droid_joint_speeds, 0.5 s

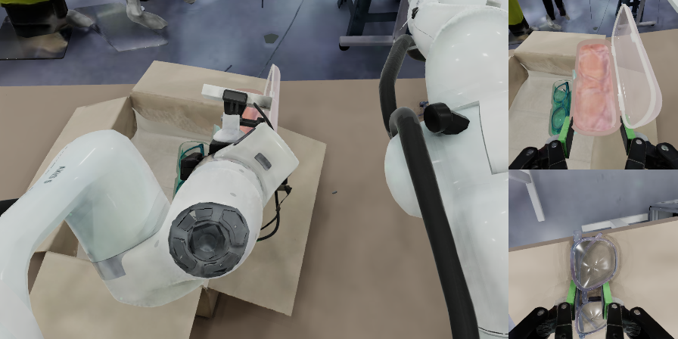R joints 29 45 -49 -87 35 116 76, 694 -509 15, 0 -1 -100, -98 19 0, 31. L joints 34 -43 -84 -131 3 161 -60, 425 -72 196, 79 -5 -62, -7 -100 0, 58. Camera -99 -88 826, 62 -1 -78, -1 -100 0

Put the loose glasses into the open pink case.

[0.16, -0.28, -0.13, 0.04, -0.21, -0.26, -0.02, 1.00, 0.00, 0.00, 0.00, 0.00, 0.00, 0.00, 0.00, 0.78]
